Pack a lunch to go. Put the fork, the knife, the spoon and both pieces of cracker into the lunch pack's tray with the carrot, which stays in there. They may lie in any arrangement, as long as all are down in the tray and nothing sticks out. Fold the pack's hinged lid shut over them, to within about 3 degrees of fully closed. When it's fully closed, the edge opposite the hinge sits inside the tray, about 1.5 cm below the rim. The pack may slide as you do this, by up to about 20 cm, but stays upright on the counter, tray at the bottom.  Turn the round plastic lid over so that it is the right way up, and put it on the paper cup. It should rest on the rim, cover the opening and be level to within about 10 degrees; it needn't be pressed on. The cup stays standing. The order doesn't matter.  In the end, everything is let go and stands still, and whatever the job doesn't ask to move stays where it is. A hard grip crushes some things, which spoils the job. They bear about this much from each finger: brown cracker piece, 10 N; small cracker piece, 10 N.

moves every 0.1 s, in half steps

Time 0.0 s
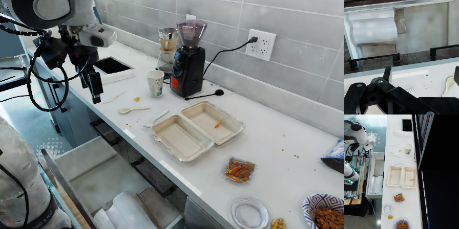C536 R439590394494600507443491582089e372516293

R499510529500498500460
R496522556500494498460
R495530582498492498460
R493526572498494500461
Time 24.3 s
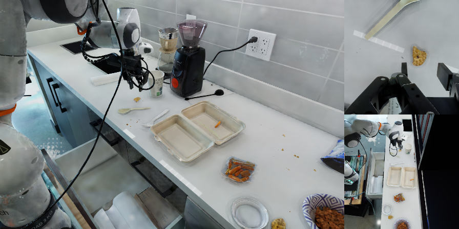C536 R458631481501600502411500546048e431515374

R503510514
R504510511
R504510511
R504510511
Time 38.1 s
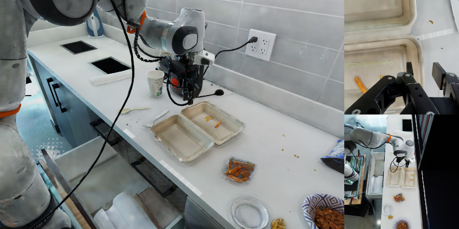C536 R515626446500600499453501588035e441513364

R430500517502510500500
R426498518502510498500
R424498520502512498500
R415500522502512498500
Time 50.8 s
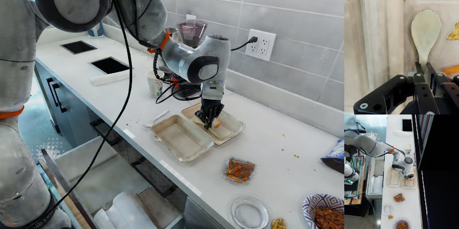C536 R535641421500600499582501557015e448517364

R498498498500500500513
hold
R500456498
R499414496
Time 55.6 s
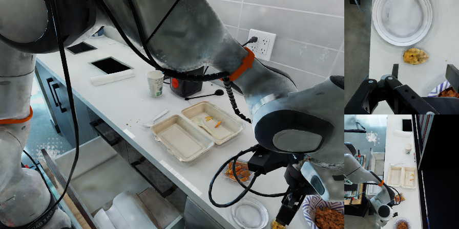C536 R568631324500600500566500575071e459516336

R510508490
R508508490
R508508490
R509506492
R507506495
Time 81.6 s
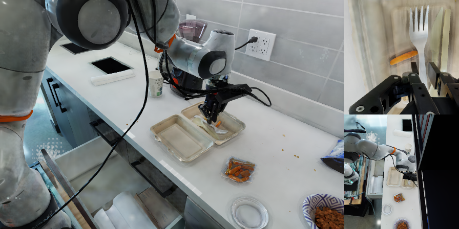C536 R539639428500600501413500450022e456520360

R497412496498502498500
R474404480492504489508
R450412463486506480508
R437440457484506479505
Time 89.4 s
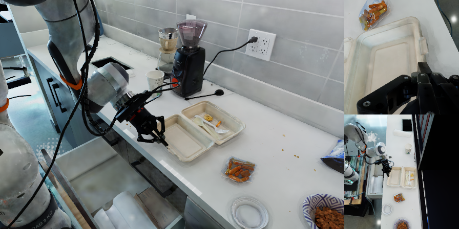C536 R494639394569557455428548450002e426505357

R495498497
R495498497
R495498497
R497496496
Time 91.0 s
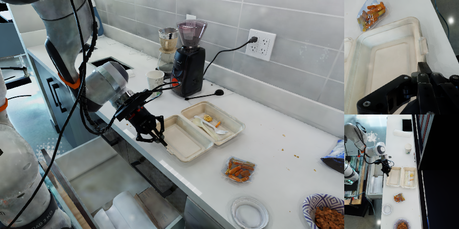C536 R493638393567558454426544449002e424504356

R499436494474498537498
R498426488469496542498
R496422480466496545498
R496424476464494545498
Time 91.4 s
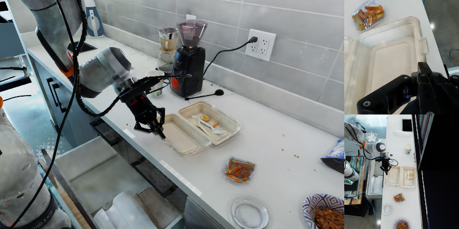C536 R491628391556564447421522443002e419501350

R495426474464494545498
R498430478464494545498
R500432480464496547498
R505436485462496548498
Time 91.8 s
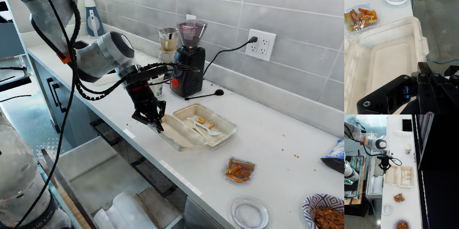C536 R490617388545565438422495438002e416500346

R508438490462496548498
R511442494462496548498
R512448500462496548498
R515456505460498548498
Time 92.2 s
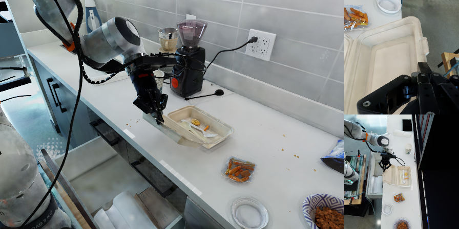C536 R490607386535561429428469438002e417500347

R518464509460498548498
R521470514459500551498
R523474516459500551498
R524478520458500549498
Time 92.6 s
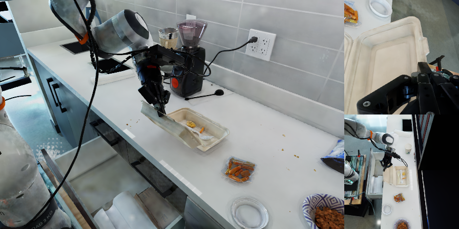C536 R491600386526553419439444443002e423503353

R525482524458500549498
R526486528458500549498
R528488529456500547498
R529492533456498545498
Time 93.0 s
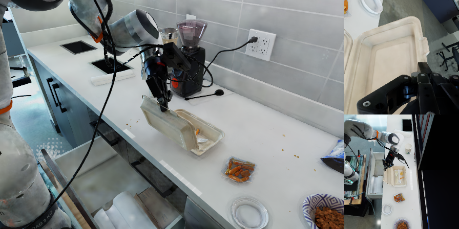C536 R493597387518542411455423455002e430508362

R531496537453496543498
R532502539453496543498
R530506541453496543498
R530510541456498539498
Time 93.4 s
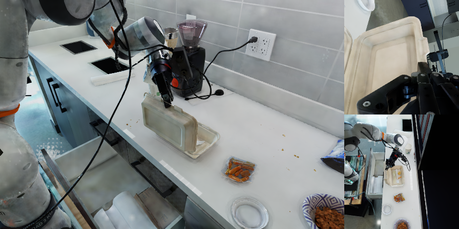C536 R496596391515527405473409470002e437515371

R530512539460500536498
R531514537463500531498
R531514537467502529498
R524512528475502521498
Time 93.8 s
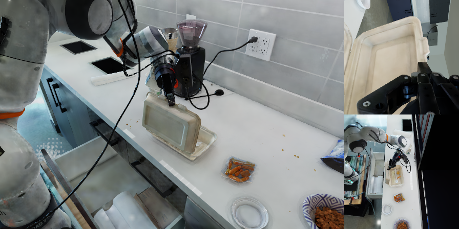C536 R499597394514515402487402483002e442523379

R518510521482504514498
R513506514487504508498
R510500510491504506498
R510500508491504504498
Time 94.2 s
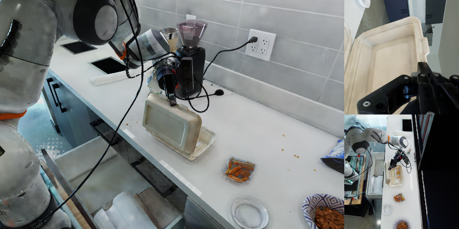C536 R500597396513512402490401486002e444527381

R510500508491504504498
R509504506493502503540
R507506505494502503540
R503504504496500501540
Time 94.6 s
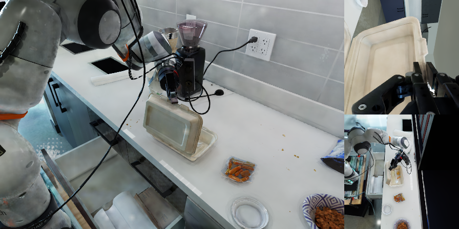C536 R501598396512509401491401490020e445529383

R500500502500500500540
R500500502514506489540
R500500502527510481540
R500502500540516472540
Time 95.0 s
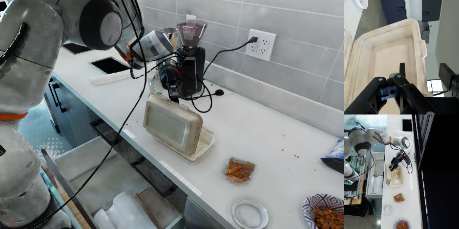C536 R502598398510511401487402487058e445530383

R495508497549518468535
R493510495553520466526
R492510491555522465516
R488514488555522467507
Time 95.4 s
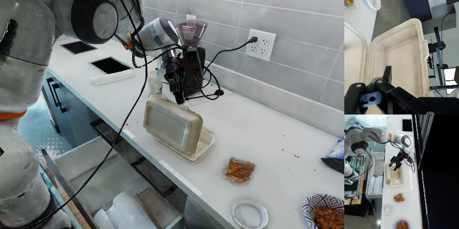C536 R503598400505532405471410468089e444525378

R485518485556522471500
R480522481556522473500
R476524478556522473500
R473524477556524473500
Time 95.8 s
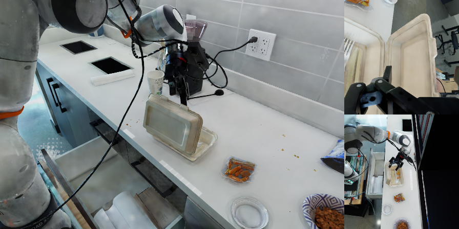C536 R504600400502554416457424451089e442517370

R471524477558524473500
R471526477558524475500
R469528477559522477500
R470532479559522479500
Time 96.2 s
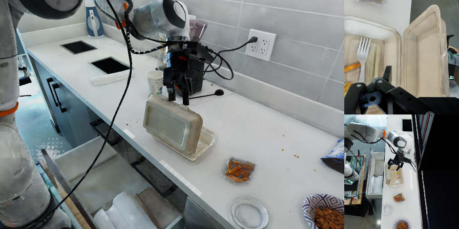C536 R505603400501574432446444438089e436509360

R470534481559522481500
R480536494553522488500
R493536507544522496500
R504540522535520502500
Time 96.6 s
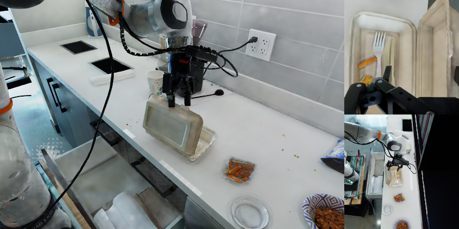C536 R506606401500587450439461431089e431504353

R514546532530518509500
R517558537525516514500
R522564541523514516500
R522570539521514516500
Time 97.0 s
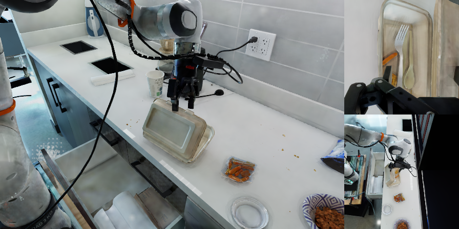C536 R508613405493591459437464431089e435506354

R519570535521514514500
R511554526516512509500
R511544526516510507500
R509534527515508505500
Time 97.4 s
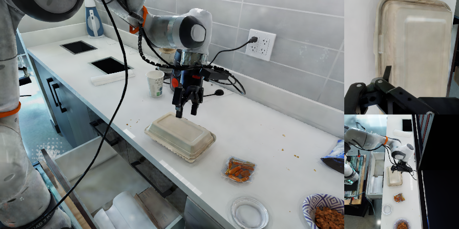C536 R511621408487592463437464431089e441510357

R509528527517508505500
R508522523515508503500
R508516521513508502500
R508512521513508502500
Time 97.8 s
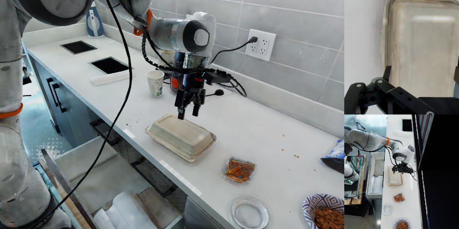C536 R513624410485593466437465430089e443511358

R508510523513508502500
R508510523514508501500
R510512522514508499500
R508510519512508500500
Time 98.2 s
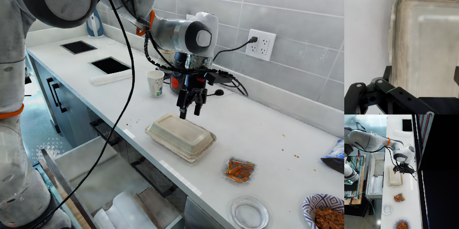C536 R515624412485594469437466430089e445512359

R503508516510508500500
R500506512510508500500
R498506511510508500500
R498504509508508500500
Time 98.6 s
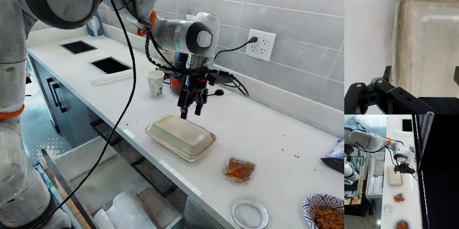C536 R515625413485594470437467430089e445513359

R496504509508508500500
R497504505506506501500
R496504503504504501500
R494502501
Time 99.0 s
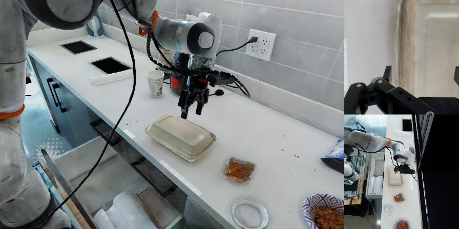C536 R516625414483595473435469431089e446513358

R492502501
R492502500
R494502499
R495500497
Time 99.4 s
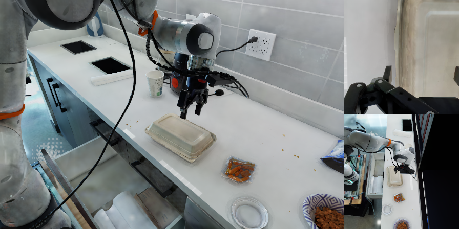C536 R515626414483595473435469431089e446513358

R497498496
R499498496
R500496498
R500496498
R500496498
R500496498
R506472491509514496500
R515446483521526494500
R520440464529536492500
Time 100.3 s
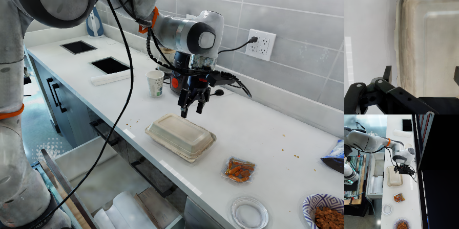C536 R517623414483596480430474434089e444511356

R522440445533542492500
R520460425533544492500
R516480413533544492500
R513494408533542492500
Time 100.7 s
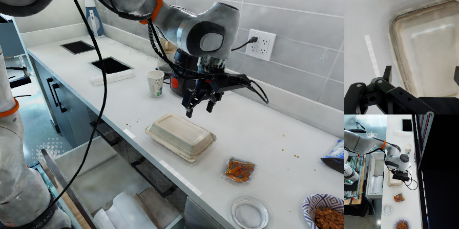C536 R522616404485599501415487449089e437505346

R511500406535540491500
R513498406535538489500
R513496406535538489500
R513494408535538489500
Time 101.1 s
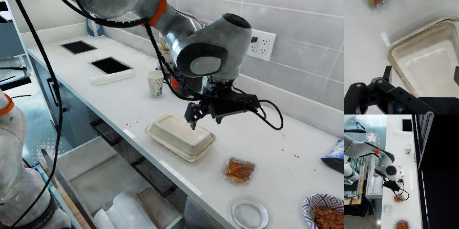C536 R526617390492597521405499469089e430501339

R514494410535538489500
R516494412535538489500
R518492411535538489500
R520492413535536489500
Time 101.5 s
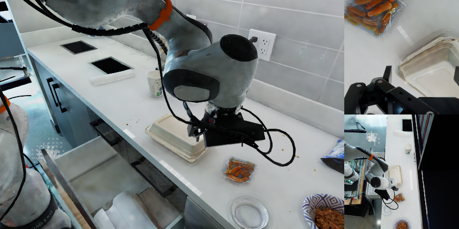C536 R529617376503592539400506493089e425500334

R523492414535536489500
R524494414533536490500
R525496416532536488500
R527498416532536488500
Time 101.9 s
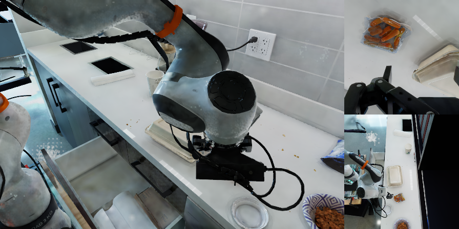C536 R533617362517584552402510517089e422499330

R527500418534536487500
R531502417534536487500
R533506416534536487500
R535512416532536488500
